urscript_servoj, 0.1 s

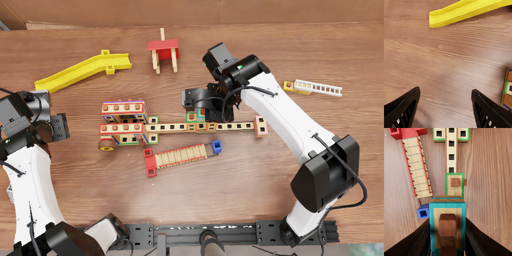R joints 30 108 97 -71 -14 -60, 324 -19 158, 2 29 -96, 100 2 3, 31. L joints 31 76 57 -36 0 22, 300 429 170, 49 29 -82, 22 -95 -21, 65. Camera 27 32 872, 34 0 -94, -2 -100 -1
servoj([0.5198, 1.8920, 1.6906, -1.2370, -0.2522, -1.0437]) # right
rq_move(167) # right
servoj([0.5367, 1.3264, 0.9992, -0.6354, -0.0050, 0.3773]) # left
rq_move(70) # left

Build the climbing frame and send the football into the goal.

servoj([0.5209, 1.8990, 1.7145, -1.2383, -0.2289, -1.0428]) # right
rq_move(254) # right
